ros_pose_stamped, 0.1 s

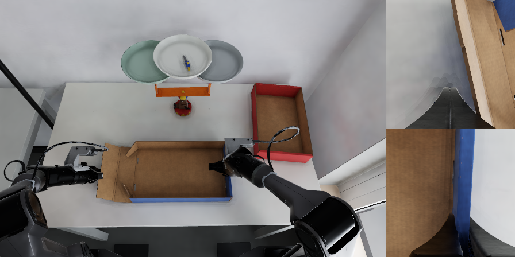R 283 -145 36, 19 1 -98, 2 -100 -1, 9. L 267 288 26, 33 -50 -80, -20 -86 46, 2. Camera -3 1 850, 48 -3 -87, 1 -100 3
right_pose: {position: {x: 0.2829, y: -0.1452, z: 0.0356}, orientation: {x: -0.995, y: -0.011, z: -0.096, w: 0.004}}
right_gripper: {position: 0.0087}
left_pose: {position: {x: 0.2670, y: 0.2880, z: 0.0265}, orientation: {x: 0.947, y: -0.053, z: 0.190, w: 0.254}}
left_gripper: {position: 0.0021}

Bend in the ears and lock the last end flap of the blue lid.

right_pose: {position: {x: 0.2811, y: -0.1465, z: 0.0297}, orientation: {x: -0.996, y: -0.005, z: -0.088, w: 0.000}}
right_gripper: {position: 0.0000}
left_pose: {position: {x: 0.2643, y: 0.2681, z: 0.0528}, orientation: {x: 0.928, y: -0.053, z: 0.194, w: 0.313}}
left_gripper: {position: 0.0104}
